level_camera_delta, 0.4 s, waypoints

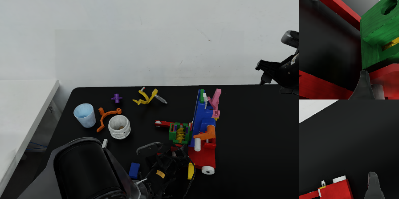R 322 357 373, 10 86 50, 86 17 -47, 45. L 67 568 293, 49 37 79, 72 -69 -12, 56. Camera 635, -3 73 68, 100 4 0

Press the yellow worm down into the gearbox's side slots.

R500500500500499500501 L494521493494500504459
